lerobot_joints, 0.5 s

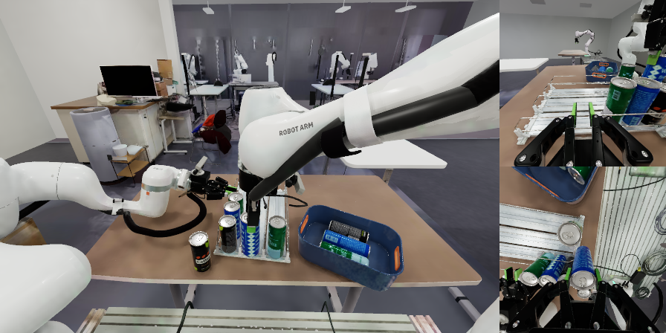R joints 27 -12 28 -129 10 121 138, 268 19 174, -1 7 -100, -100 -3 0, 54. L joints -118 -75 102 -126 -15 143 108, 516 98 95, -12 -98 -16, -99 12 1, 26. Camera -155 7 569, 88 3 -47, 3 -100 -1
{"right_j1.pos": 27.4, "right_j2.pos": -12.4, "right_j3.pos": 27.9, "right_j4.pos": -128.6, "right_j5.pos": 9.6, "right_j6.pos": 121.4, "right_j7.pos": 138.1, "right_grip.pos": 64, "left_j1.pos": -117.8, "left_j2.pos": -75.4, "left_j3.pos": 102.3, "left_j4.pos": -125.7, "left_j5.pos": -14.6, "left_j6.pos": 142.9, "left_j7.pos": 108.0, "left_grip.pos": 30}

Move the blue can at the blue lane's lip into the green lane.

{"right_j1.pos": 28.6, "right_j2.pos": -15.1, "right_j3.pos": 28.8, "right_j4.pos": -130.5, "right_j5.pos": 11.1, "right_j6.pos": 121.3, "right_j7.pos": 139.4, "right_grip.pos": 16, "left_j1.pos": -118.1, "left_j2.pos": -75.2, "left_j3.pos": 103.0, "left_j4.pos": -125.5, "left_j5.pos": -14.3, "left_j6.pos": 143.3, "left_j7.pos": 108.2, "left_grip.pos": 30}
